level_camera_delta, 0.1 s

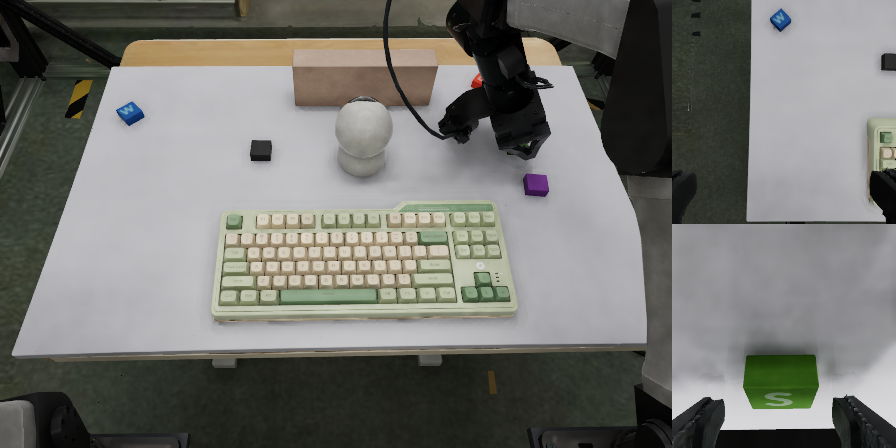R 288 523 493, 48 88 1, -1 -1 100, 51. L -305 243 317, -2 87 49, 100 1 3, 81. Camera 550, 1 84 54, 100 -1 0

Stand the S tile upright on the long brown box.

R497504501499500494499 L500500500
